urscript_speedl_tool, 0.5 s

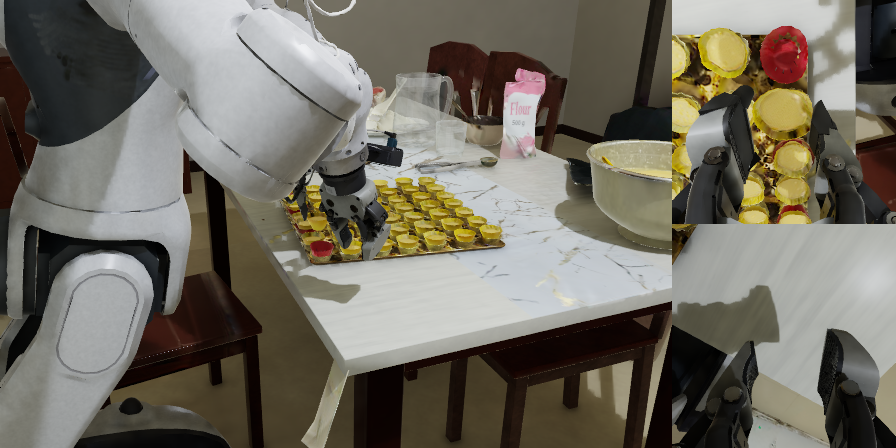R 35 365 830, 20 94 28, 82 -1 -58, 45. L -32 374 991, 8 94 -32, -98 1 -21, 36. Camera 450, 0 37 93, 100 0 0

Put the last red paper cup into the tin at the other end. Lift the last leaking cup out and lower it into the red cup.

speedl(in_tool([-0.035, 0.087, -0.042, 0.01, 0.00, 0.00]), a=5) # right
rq_move(162) # right
speedl(in_tool([0.045, 0.000, 0.042, 0.00, 0.00, 0.00]), a=5) # left
rq_move(185) # left
